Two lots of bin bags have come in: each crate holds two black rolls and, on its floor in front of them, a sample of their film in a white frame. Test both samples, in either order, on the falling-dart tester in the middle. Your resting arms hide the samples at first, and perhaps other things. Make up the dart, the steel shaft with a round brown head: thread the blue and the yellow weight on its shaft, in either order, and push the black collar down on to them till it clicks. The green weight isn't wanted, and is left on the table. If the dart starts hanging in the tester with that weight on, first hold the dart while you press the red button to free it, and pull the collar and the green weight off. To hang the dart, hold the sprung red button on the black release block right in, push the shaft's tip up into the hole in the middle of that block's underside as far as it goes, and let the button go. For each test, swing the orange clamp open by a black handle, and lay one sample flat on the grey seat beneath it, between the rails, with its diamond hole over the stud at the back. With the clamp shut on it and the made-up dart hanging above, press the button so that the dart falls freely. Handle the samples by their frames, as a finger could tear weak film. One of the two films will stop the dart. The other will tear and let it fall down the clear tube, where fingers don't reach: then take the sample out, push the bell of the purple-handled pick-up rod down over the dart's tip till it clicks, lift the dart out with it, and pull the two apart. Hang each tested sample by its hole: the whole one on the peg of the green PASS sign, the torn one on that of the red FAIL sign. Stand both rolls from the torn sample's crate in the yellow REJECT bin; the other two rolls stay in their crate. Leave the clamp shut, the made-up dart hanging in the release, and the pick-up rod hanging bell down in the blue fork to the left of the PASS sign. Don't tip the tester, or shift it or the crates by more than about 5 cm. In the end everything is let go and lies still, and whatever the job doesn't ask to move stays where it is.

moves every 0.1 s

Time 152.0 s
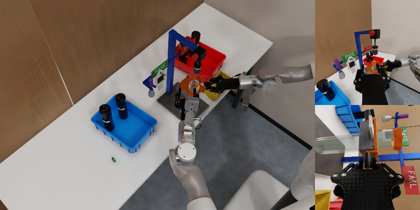C556 R550757447401511498511599488016e686709440 L530726420506500600600500494048e541711276

R502504499
R502504499
R502504499
R502504499
R502504499
R502504499
R502504499
R501503499
R501503499
R501503499
R501503499
R501503499
R501503499
R501503499
R501503499
R501503499500500499528 L497492501500501500500
R501503499500500499528 L494483502
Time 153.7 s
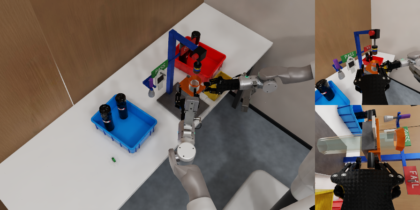C556 R551759446401513497513598488034e686710440 L530725420507501600600500493048e540710276

R500499500500500501517 L488470504
R498494502 L488463505
R498496502 L489464505
R506496501 L489464505
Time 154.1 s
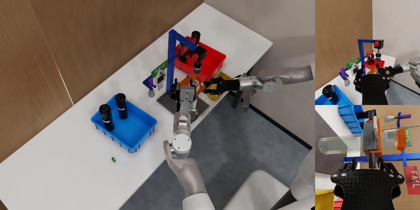C556 R551759446401512498512599488044e686709440 L525713422507501600600499493048e538707277

R515495501 L488463506
R517497500 L489463505
R521495499496500500500 L495468511
R526492498492500500500 L500471518
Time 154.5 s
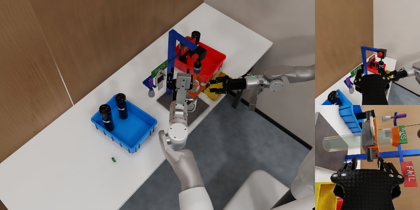C556 R557757447401512498512598486044e691707440 L522703425507501600600500493048e536704280

R517490498487500501500 L507478522
R505490496483501501500 L511485522
R500489495482501501500 L514494518
R500489494482501502500 L514497514
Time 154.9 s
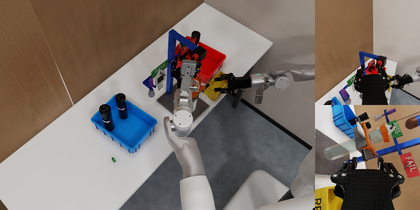C556 R561753446401510497510591460044e696704440 L526697433506500600600500494048e535705288

R500489496482501502500 L508499508
R500490495482501501500 L505499503e502504504
R500489496482501501500 L495499493
R499489495482500501500 L487499485
